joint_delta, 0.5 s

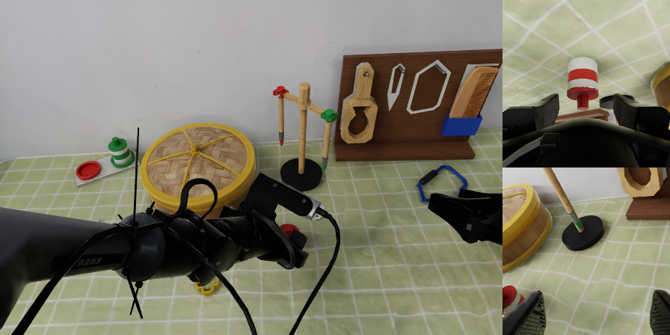R joints -16 80 -22 -66 -48 62, 329 -229 154, 78 50 -37, 38 -86 -35, 58. L joints -38 108 -54 4 -8 -5, 360 -2 61, 56 -47 -69, 64 77 0, 66. Camera 18 20 539, 71 4 -70, -1 -100 -7

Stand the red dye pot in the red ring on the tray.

R500500500500500500501 L499539479508504491501
